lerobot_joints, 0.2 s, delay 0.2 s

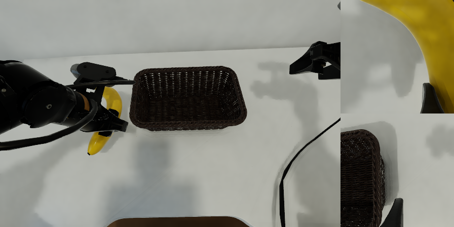R joints -11 79 -59 27 53 -20, 336 -271 202, 48 25 -84, 2 -96 -27, 70. L joints -32 80 -48 8 44 -15, 265 167 121, 32 -9 -94, -31 -95 -1, 36. Camera 56 11 486, 54 3 -84, 0 -100 -3
{"right_j1.pos": -10.8, "right_j2.pos": 78.6, "right_j3.pos": -58.7, "right_j4.pos": 27.4, "right_j5.pos": 53.0, "right_j6.pos": -20.2, "right_grip.pos": 70, "left_j1.pos": -31.8, "left_j2.pos": 79.6, "left_j3.pos": -47.7, "left_j4.pos": 8.3, "left_j5.pos": 43.8, "left_j6.pos": -15.2, "left_grip.pos": 36}

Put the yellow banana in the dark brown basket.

{"right_j1.pos": -10.8, "right_j2.pos": 78.6, "right_j3.pos": -58.7, "right_j4.pos": 27.4, "right_j5.pos": 53.0, "right_j6.pos": -20.2, "right_grip.pos": 70, "left_j1.pos": -32.1, "left_j2.pos": 78.1, "left_j3.pos": -48.7, "left_j4.pos": 7.9, "left_j5.pos": 45.0, "left_j6.pos": -15.2, "left_grip.pos": 0}
